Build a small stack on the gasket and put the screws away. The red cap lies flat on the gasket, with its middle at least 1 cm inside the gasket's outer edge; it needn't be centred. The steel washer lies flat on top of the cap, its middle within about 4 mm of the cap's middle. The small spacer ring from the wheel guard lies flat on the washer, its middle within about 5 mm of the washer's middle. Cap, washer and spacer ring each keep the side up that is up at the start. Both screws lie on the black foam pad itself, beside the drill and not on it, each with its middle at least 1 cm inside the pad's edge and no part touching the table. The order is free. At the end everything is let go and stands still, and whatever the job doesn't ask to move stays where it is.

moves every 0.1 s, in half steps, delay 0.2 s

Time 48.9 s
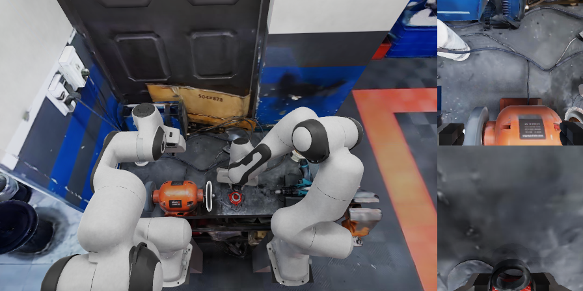C560 R517789361496591459599499487031e575646348 L438718372498600499600502501078e442632257

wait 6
R501504504502500501500
R502506508504500501500
R506510513509502501500
R510514520515502502500
R512518517515500502500
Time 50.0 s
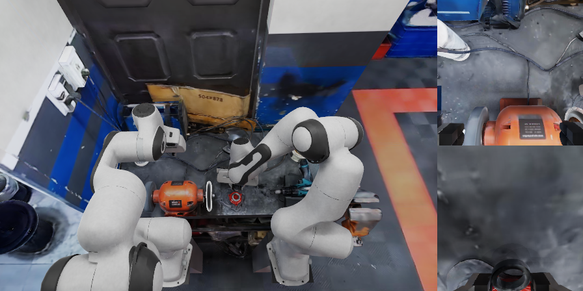C560 R517789361495591459599499487031e575646348 L438718372498600499600502501078e442632257

R512518513515498500500
R509516508512496498500
R506514505510496499500
R502510501508496498500
